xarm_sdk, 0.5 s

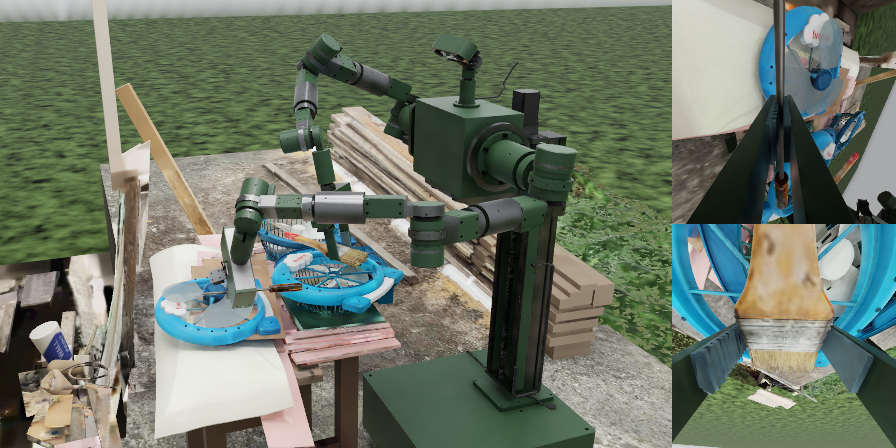R 371 76 188, -14 16 -98, -71 -70 -1, 68. L 669 202 176, 2 -61 -79, -3 -79 61, 4. Camera 935 1619 855, -32 -88 -34, -94 34 0
right.set_servo_cartesian([371.2, 75.8, 187.8, -179.3, 12.6, -45.3])
right.set_gripper_position(671)
left.set_servo_cartesian([668.5, 202.4, 175.7, 142.1, -1.9, -0.8])
left.set_gripper_position(41)

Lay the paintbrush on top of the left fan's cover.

right.set_servo_cartesian([359.2, 101.7, 156.8, -179.3, 12.6, -47.2])
right.set_gripper_position(267)
left.set_servo_cartesian([668.5, 202.3, 175.8, 142.1, -1.9, -0.9])
left.set_gripper_position(0)
